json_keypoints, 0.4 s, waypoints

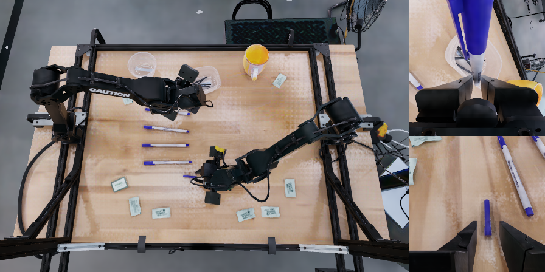R -145 11 32, 7 76 -64, 100 -10 0, 20. L 134 56 127, 65 -22 -72, 59 -46 67, 8. Camera -309 -17 972, 31 1 -95, 1 -100 -1
{"right": {"points": [-154.2, -80.4, 109.1, -165.3, 13.1, 32.1, -125.5, 9.3, 32.1]}, "left": {"points": [55.4, 82.8, 214.3, 141.8, 49.5, 136.8, 125.4, 62.3, 118.0]}}

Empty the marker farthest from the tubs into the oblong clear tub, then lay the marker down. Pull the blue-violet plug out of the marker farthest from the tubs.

{"right": {"points": [-154.2, -80.4, 109.1, -165.8, 13.1, 32.1, -125.0, 9.2, 32.1]}, "left": {"points": [24.9, 142.7, 230.1, 69.7, 74.2, 141.8, 51.6, 76.0, 133.5]}}
